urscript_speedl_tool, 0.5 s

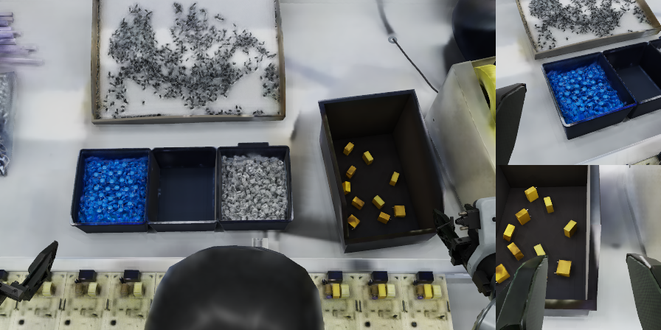R 281 745 297, -19 48 86, 98 9 17, 42. L -283 664 235, 36 28 89, 93 -4 -37, 82. Camera 882, -1 89 45, 100 1 0

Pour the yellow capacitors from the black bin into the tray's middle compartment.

speedl(in_tool([-0.012, 0.003, 0.023, -0.05, -0.04, 0.02]), a=5) # right
rq_move(128) # right
speedl(in_tool([0.000, 0.000, 0.000, 0.00, 0.00, 0.00]), a=5) # left
rq_move(0) # left
